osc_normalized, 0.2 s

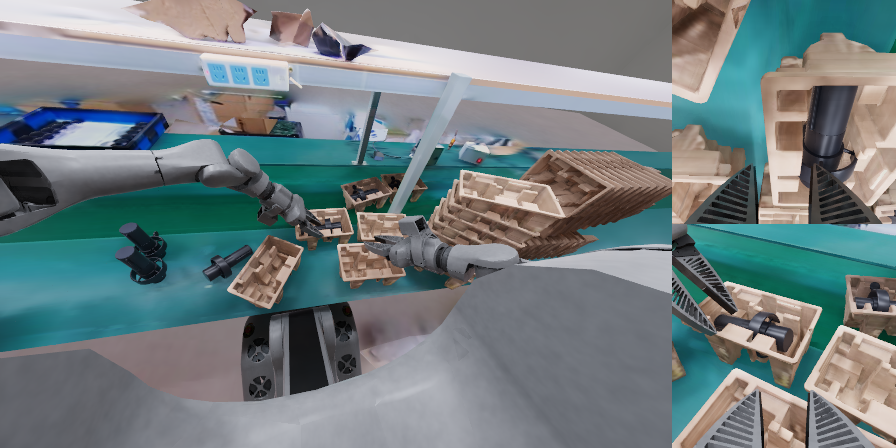R 211 -250 191, 68 29 -67, 39 -92 0, 39. L 323 -88 143, -1 -64 -77, 100 -1 0, 46. Base. Head -14 51. Camera -110 11 704, 61 -23 -76, -21 -97 12

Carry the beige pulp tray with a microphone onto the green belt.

[0.000, 0.000, 0.000, 0.000, 0.000, 0.000, 0.36, 0.007, -0.054, -0.177, 0.002, -0.003, 0.002, 0.23, 0.000, 0.000, 0.000, 0.000, 0.000]
